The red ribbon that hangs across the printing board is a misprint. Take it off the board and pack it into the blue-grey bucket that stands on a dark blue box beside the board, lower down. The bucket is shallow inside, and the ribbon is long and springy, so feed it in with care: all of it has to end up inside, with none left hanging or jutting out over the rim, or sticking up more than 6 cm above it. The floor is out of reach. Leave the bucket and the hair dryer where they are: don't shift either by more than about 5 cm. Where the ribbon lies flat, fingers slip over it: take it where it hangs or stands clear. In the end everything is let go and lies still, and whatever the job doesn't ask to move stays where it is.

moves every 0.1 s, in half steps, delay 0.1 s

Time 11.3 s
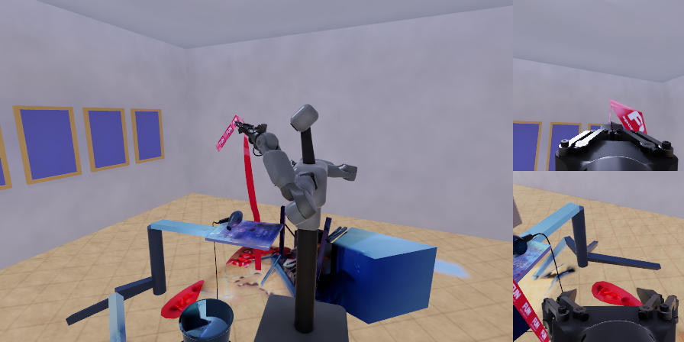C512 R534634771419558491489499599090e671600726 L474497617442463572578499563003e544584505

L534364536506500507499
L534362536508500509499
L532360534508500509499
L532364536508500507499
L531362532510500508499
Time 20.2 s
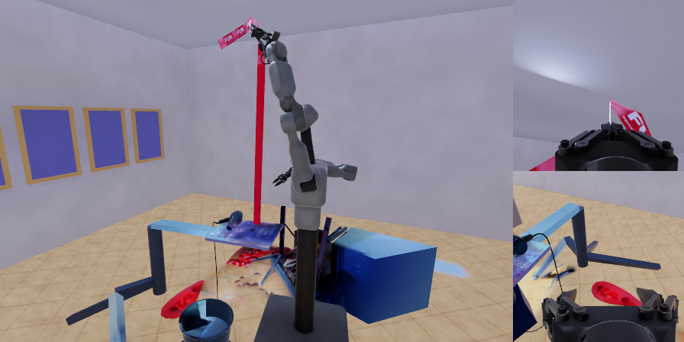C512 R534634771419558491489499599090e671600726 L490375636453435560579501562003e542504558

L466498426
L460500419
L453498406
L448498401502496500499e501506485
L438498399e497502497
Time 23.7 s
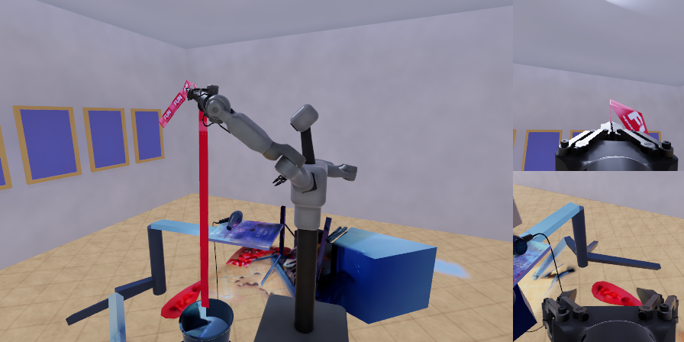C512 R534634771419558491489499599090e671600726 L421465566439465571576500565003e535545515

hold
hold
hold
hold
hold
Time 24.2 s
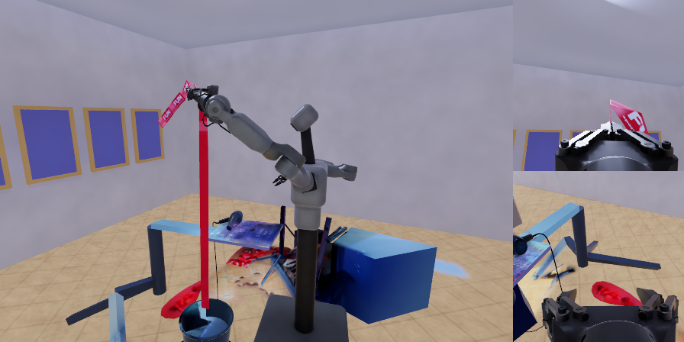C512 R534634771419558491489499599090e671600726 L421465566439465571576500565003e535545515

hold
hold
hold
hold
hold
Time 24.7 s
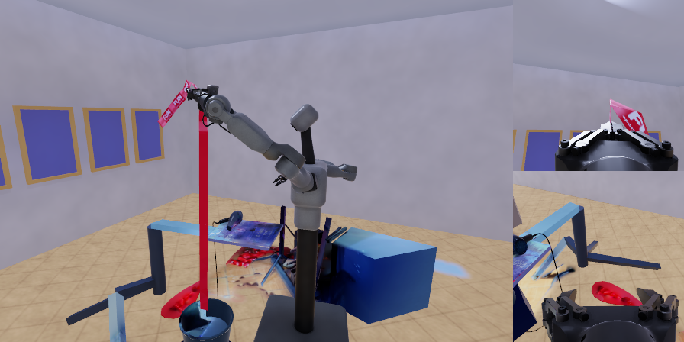C512 R534634771419558491489499599090e671600726 L421465566439465571576500565003e535545515

hold
hold
hold
hold
hold
hold
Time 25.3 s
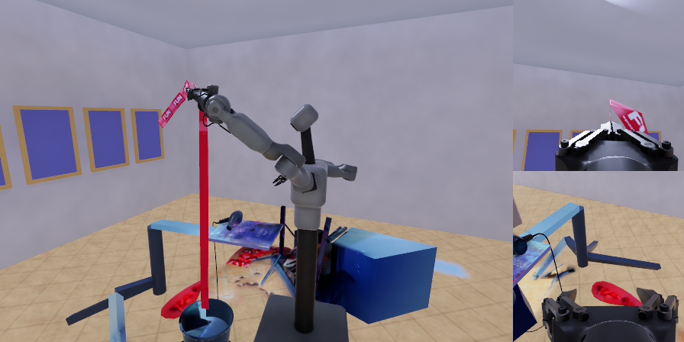C512 R534634771419558491489499599090e671600726 L421465566439465571576500565003e536546515

hold
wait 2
L500514500498498498499
L500528498498494498499
L497558497495488495499
L498582500492484493499
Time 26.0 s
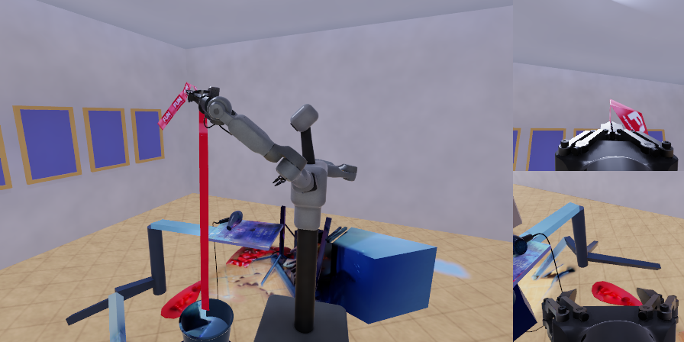C512 R534634771419558491489499599090e671600726 L421471565435467568572500569003e538551512

L501594506492484491499
L502596508492484491499
L504592507492484491499
L504590507492486491499
L504564509495490495499
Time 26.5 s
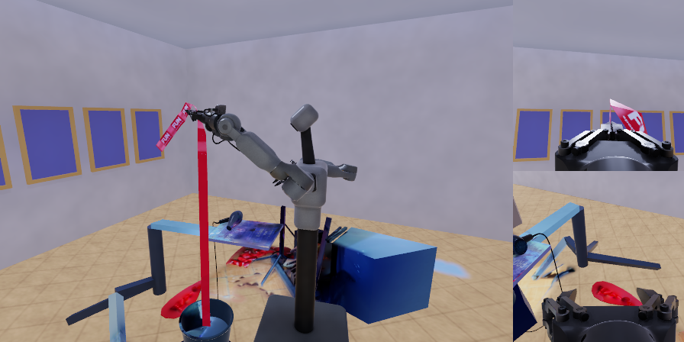C512 R534634771419558491489499599090e671600726 L420494564422477558560499580003e542566506

L504540507497494497499
L503518505
L502506502
hold
hold
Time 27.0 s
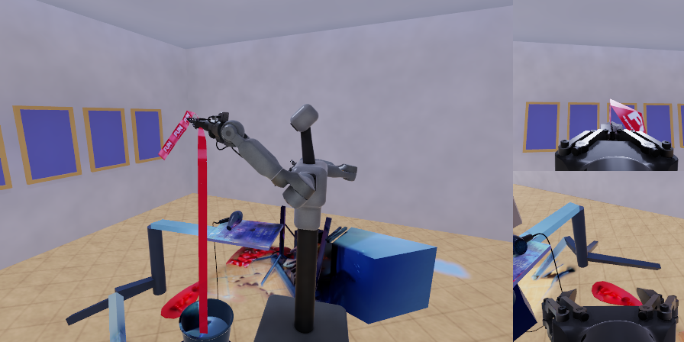C512 R534634771419558491489499599090e671600726 L421499565420479557558500581003e543572505

hold
hold
hold
hold
hold
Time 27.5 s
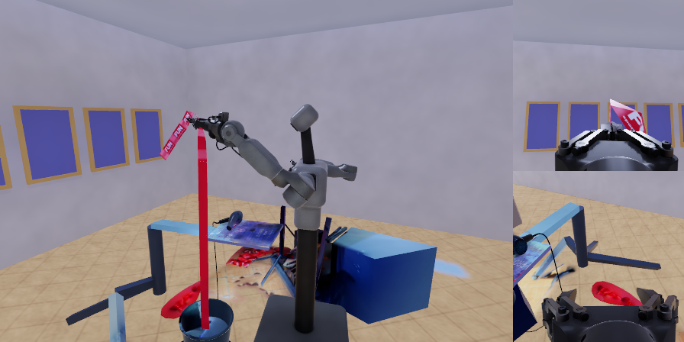C512 R534634771419558491489499599090e671600726 L420499565420479556558500582003e543572505

hold
hold
hold
hold
hold
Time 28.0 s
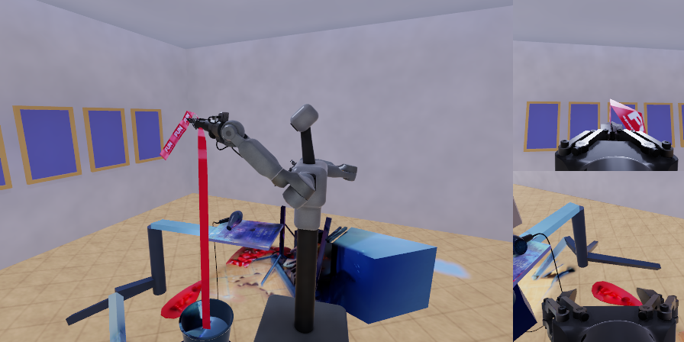C512 R534634771419558491489499599090e671600726 L420499565420479556558500582003e543573505

L500514500498500498499
L500528500
L500560502497500495499
L499586504494502491499
L499604504494502489499
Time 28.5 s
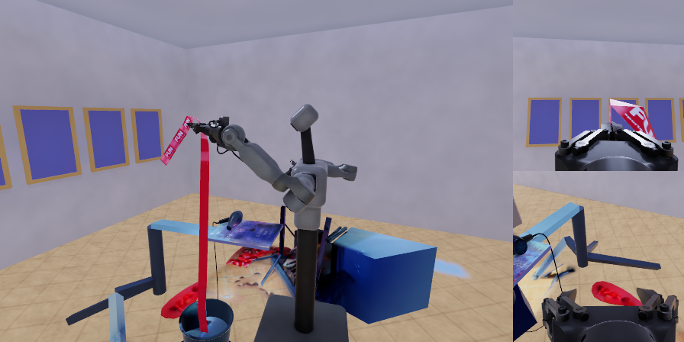C512 R534634771419558491489499599090e671600726 L420510564419483557557500582003e544581504

L501610504494502491499
L502612508494502491499
L502614508494502489499
L502612508492502490499
L503610505494502489499
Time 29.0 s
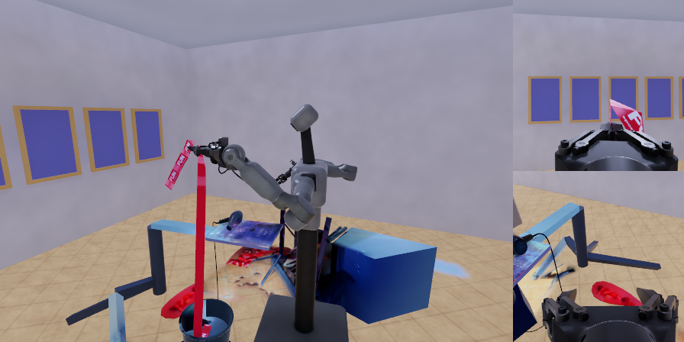C512 R534634771419558491489499599090e671600726 L420538564418494557557500582003e546598505

L503610505494502489499
L501612506494500489499e535536503
L501614506494500489499e543524499
L503614503492502490499
L502616502494502489499
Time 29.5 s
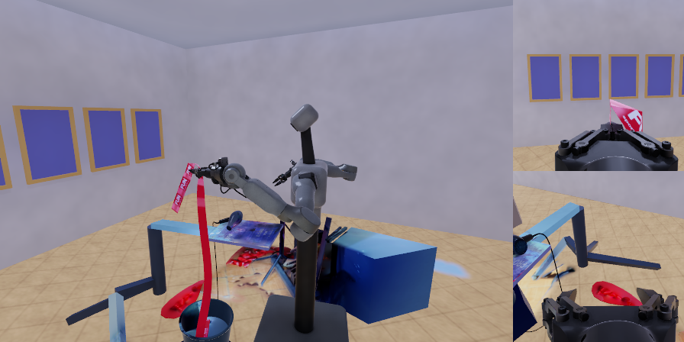C512 R534634771419558491489499599090e671600726 L420567564418505557558500582003e553609506

L501612504494500489499
L501616506494500489499e538502496
L503614505494502489499e537490492
L502618502491502488499
L502616502494500489499
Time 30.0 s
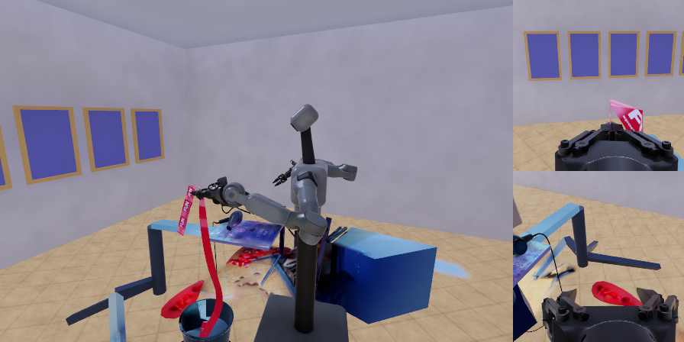C512 R534634771419558491489499599090e671600726 L420594565419516557558501582003e561611506

L501620504493500487499
L503620503493500487499e515486495
L502616502494500489499e511480494
L502620500493500487499
L502622500491500486499
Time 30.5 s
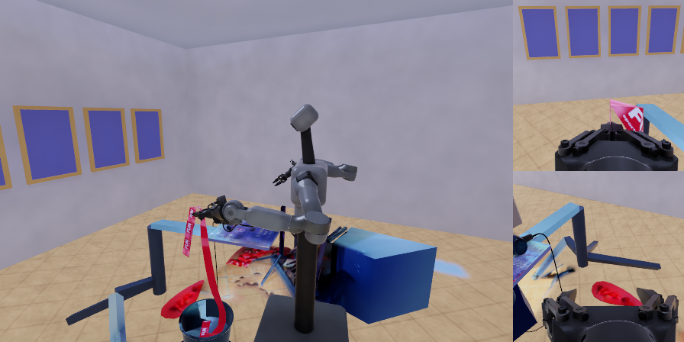C512 R534634771419558491489499599090e671600726 L421623565421527555557500582003e564610506

L502618502491500488499
L502618502493500487499
L504620499493500487499
L504618499491500488499
L504618499491500488499
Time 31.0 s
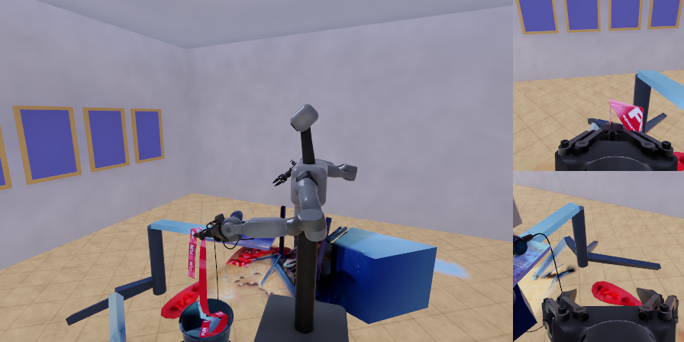C512 R534634771419558491489499599090e671600726 L421652565424538553557500582003e561606505

L504616499493500487499
L503618497493498487499e460498504
L503618497491498488499e470528511
L502616500492500490499
L502614500494498489499
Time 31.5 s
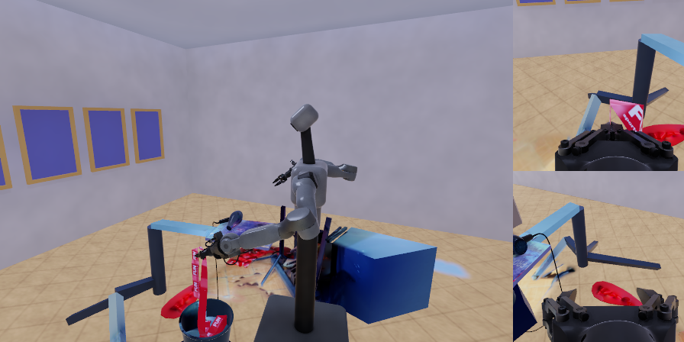C512 R534634771419558491489499599090e671600726 L421680566428549549557501582003e553609507

L504614499493498487499
L504610499494496489499
L502606498494494489499
L506606499493494487499
L506602499494494489499
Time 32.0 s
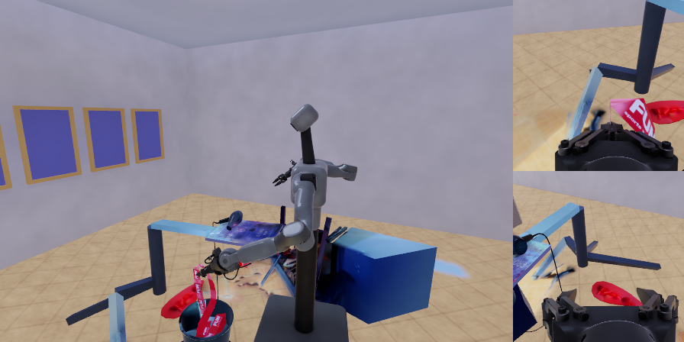C512 R534634771419558491489499599090e671600726 L422708566432559544554500584003e550625514

L508600498494492489499e494560540
L510602500496490489499e497560542
L509596502496490489499
L508596498494490489499
L508594500494490489499
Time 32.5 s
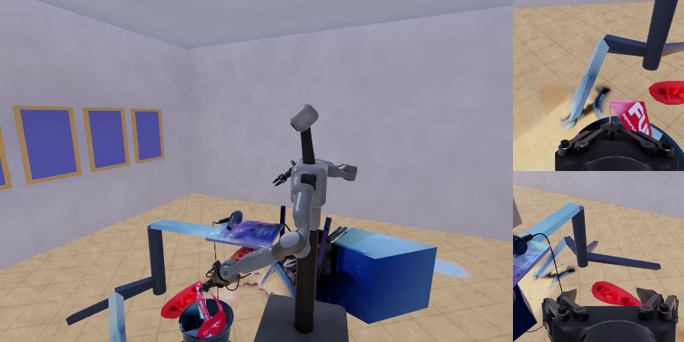C512 R534634771419558491489499599090e671600726 L424732567434567535548500588003e547638524

L513596501496490489499
L512592499496490489499
L512590499494490489499
L508582500496490489499
L511580502496490489499
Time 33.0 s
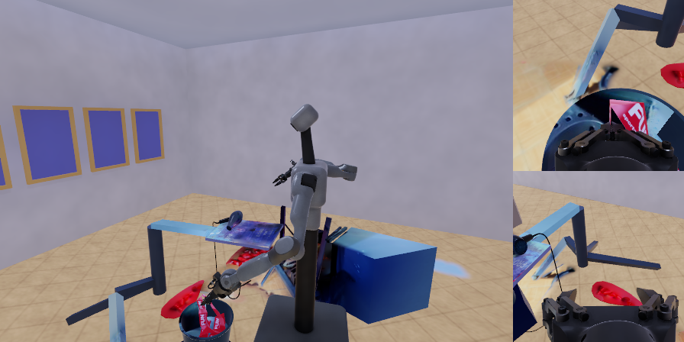C512 R534634771419558491489499599090e671600726 L426754569438574527540500592003e543648536

L510576500496490491499e483532553
L513576501496490491499
L511572502498488490499
L508568498496490491499
L508560500496492491499
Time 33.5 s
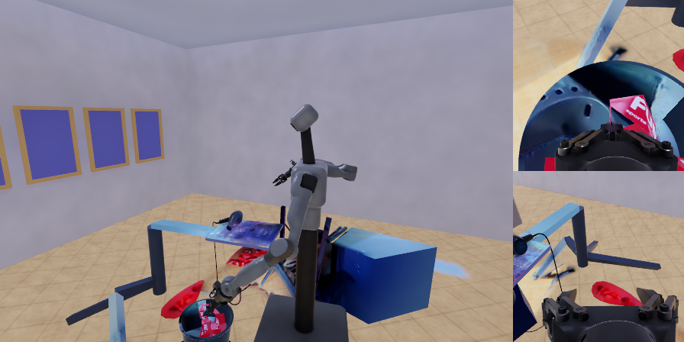C512 R534634771419558491489499599090e671600726 L428771570442579520532500595003e538654548

L508552498496492493499
L505534495497496497499
L507522494499498496499
L505510495
L502504500
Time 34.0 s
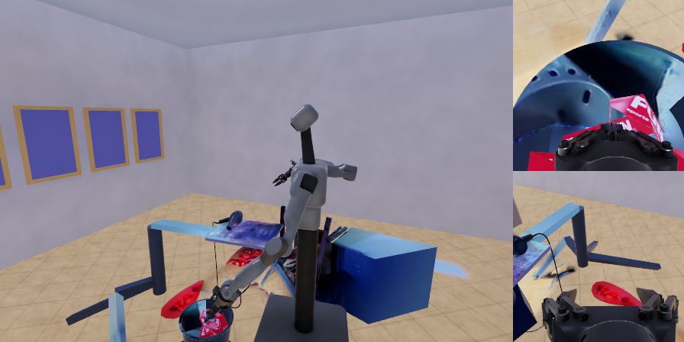C512 R534634771419558491489499599090e671600726 L429779570445582516528500596003e533656555

L502504502
hold
hold
hold
hold
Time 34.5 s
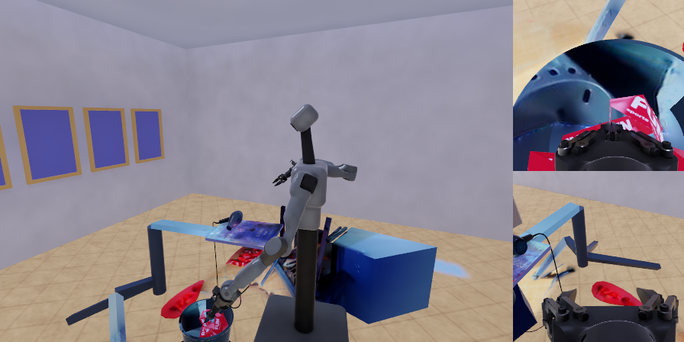C512 R534634771419558491489499599090e671600726 L429779570445582516528500596003e532656556

hold
hold
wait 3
L500500500500500500539
L500500500500500500539
L500500500500500500531
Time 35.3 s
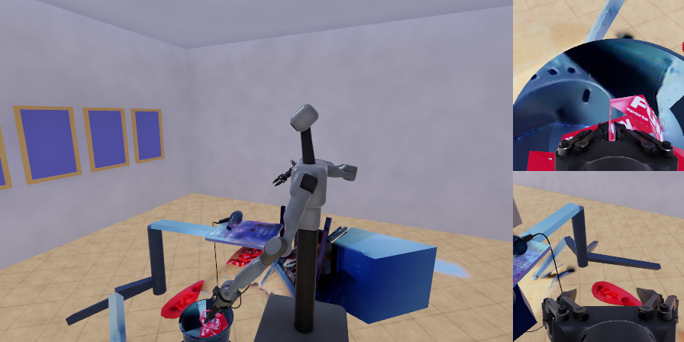C512 R534634771419558491489499599090e671600726 L429779570445582516528500596029e532656556

L500500500500500500512
hold
hold
hold
hold
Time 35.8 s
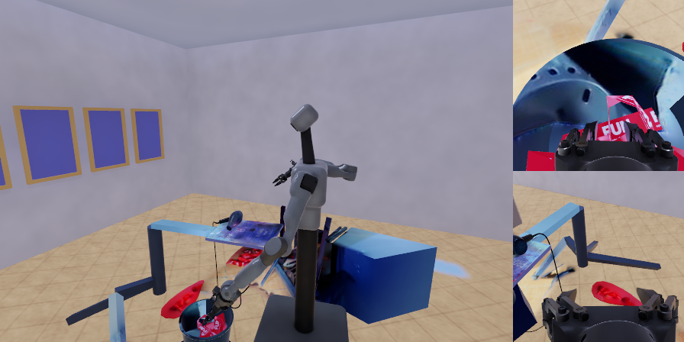C512 R534634771419558491489499599090e671600726 L429779570445582516528500596041e533656555

hold
hold
L505490497
L511482496
L522462489
L530446489
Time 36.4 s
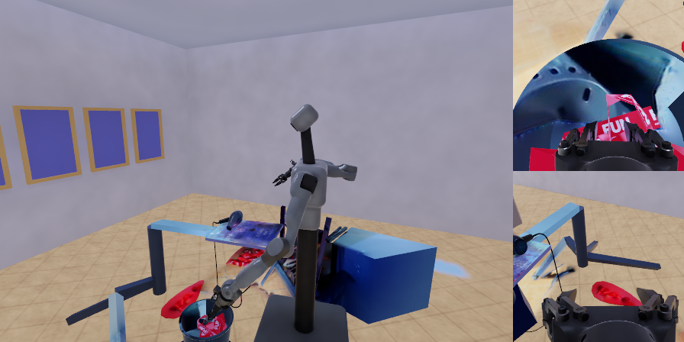C512 R534634771419558491489499599090e671600726 L432776569446582516528500596041e538655550

L536430488501500504500
L539420490
L542414485
L537408484501502506500
L537404480502502508500
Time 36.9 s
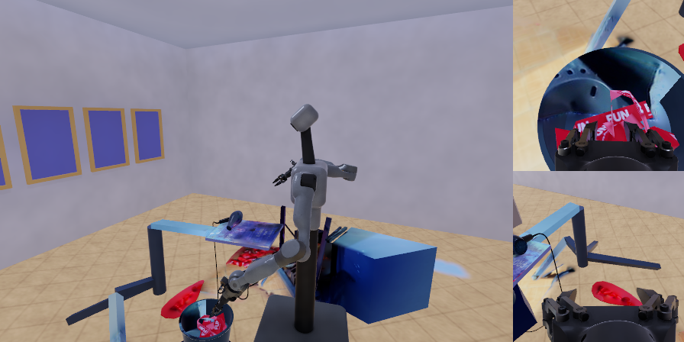C512 R534634771419558491489499599090e671600726 L442757564443581516528500596041e554647532

L541404479501502506500
L537400474501502506500
L537398474502502508500
L533412474501500506500
L529426482501500504500
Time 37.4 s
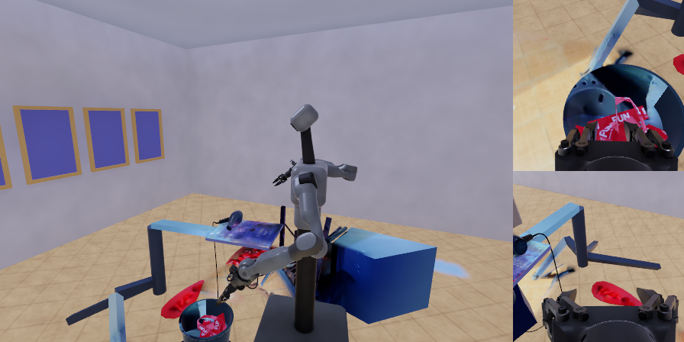C512 R534634771419558491489499599090e671600726 L452734556440578517528500596041e567633518

L518450488
L510468492501502504500
L505484497e499478488
L502494498e494486491
hold
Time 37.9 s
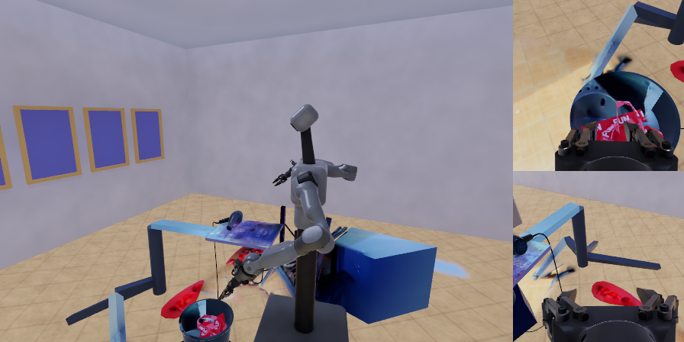C512 R534634771419558491489499599090e671600726 L454727554438576518528500596041e571625513

hold
hold
hold
hold
hold
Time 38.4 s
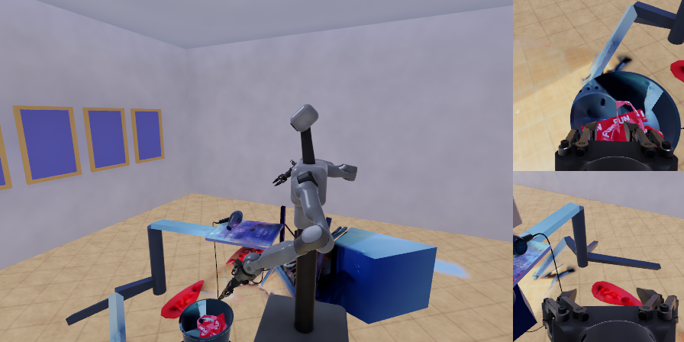C512 R534634771419558491489499599090e671600726 L454727554438576518528500596041e571625512

hold
hold
hold
hold
hold
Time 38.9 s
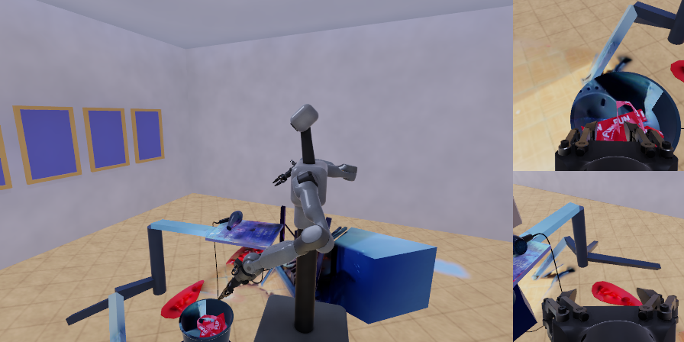C512 R534634771419558491489499599090e671600726 L454727554438576518528500596041e571625512

hold
hold
hold
hold
hold
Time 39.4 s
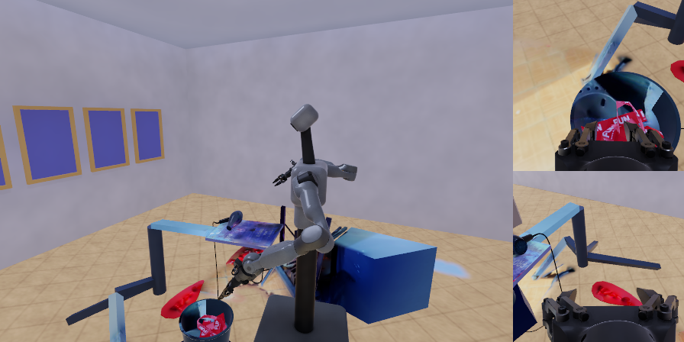C512 R534634771419558491489499599090e671600726 L454727554438576518528500596041e571625512

done
